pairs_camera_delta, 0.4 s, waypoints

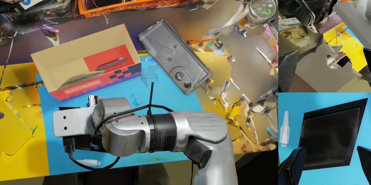R -95 68 808, -31 18 93, -11 -98 15, 68. L -401 69 554, 34 -58 73, 88 47 -4, 82. Camera 846, 9 -17 -98

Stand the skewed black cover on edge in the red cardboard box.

R: position x=-26 y=+5 z=-3 rotation rx=+0.2 ry=+0.9 rz=-5.2 grip=+1 | L: position x=+0 y=+0 z=+0 rotation rx=+0.0 ry=+0.0 rz=+0.1
